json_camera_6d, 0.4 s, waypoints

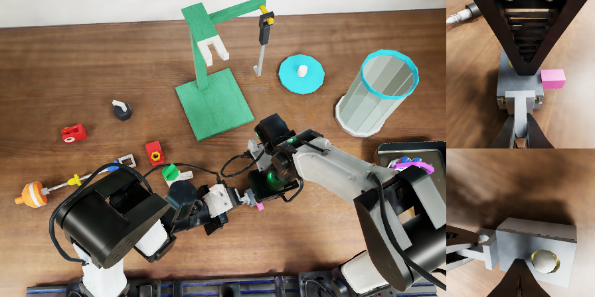R 84 109 871, -29 46 84, 88 -22 43, 0. L 32 128 877, 82 -15 55, 39 85 -35, 9. Camera 890, -1 -36 -93
{"right": {"position": [0.084, 0.109, 0.871], "rotation": [-0.381, -0.859, 0.342, 0.878, -0.220, 0.425], "gripper": 0.000}, "left": {"position": [0.032, 0.128, 0.877], "rotation": [0.416, -0.500, -0.760, 0.386, 0.853, -0.350], "gripper": 0.009}}

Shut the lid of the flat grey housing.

{"right": {"position": [0.084, 0.114, 0.872], "rotation": [-0.382, -0.854, 0.353, 0.874, -0.211, 0.437], "gripper": 0.000}, "left": {"position": [0.032, 0.128, 0.877], "rotation": [0.416, -0.500, -0.760, 0.386, 0.854, -0.350], "gripper": 0.000}}
